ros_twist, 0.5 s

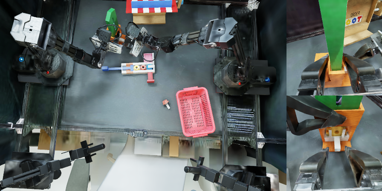R 162 104 35, 28 82 -49, 95 -32 1, 35. L 181 152 92, 91 -30 -30, -31 -95 -1, 28. Camera -311 -21 1048, 18 1 -98, 6 -100 0

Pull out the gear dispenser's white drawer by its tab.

right_twist: {linear: {x: 0.001, y: -0.001, z: 0.001}, angular: {x: 0.02, y: 0.00, z: -0.01}}
right_gripper: {position: 0.033}
left_twist: {linear: {x: 0.000, y: -0.003, z: 0.000}, angular: {x: 0.00, y: 0.00, z: 0.00}}
left_gripper: {position: 0.015}
